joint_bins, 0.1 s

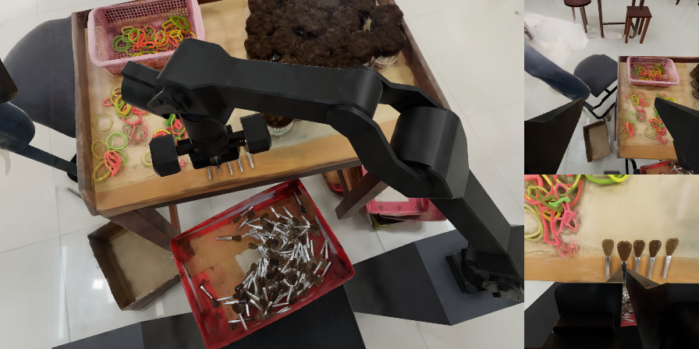R joints 51 139 121 -71 0 51, 295 59 32, 0 1 -100, 0 -100 -1, 2. L joints 0 71 74 -44 -1 -1, 355 312 289, 76 1 -65, 2 -100 1, 85. Camera 51 42 577, 34 -9 -94, -27 -96 0

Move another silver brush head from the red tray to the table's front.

128 128 126 130 128 128 0 128 128 128 128 128 128 254
